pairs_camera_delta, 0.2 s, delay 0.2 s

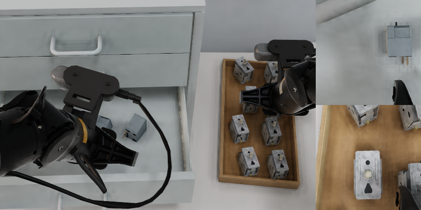R 219 -1 902, 0 16 99, 100 2 -1, 26. L -93 59 724, 15 16 98, 94 28 -19, 32. Camera 765, 1 -60 -80

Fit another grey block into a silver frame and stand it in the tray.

R: position x=-1 y=-5 z=+3 rotation rx=+1.3 ry=-0.4 rz=-0.3 grip=+17 | L: position x=+0 y=+0 z=+0 rotation rx=+0.0 ry=+0.0 rz=+0.1 grip=+1
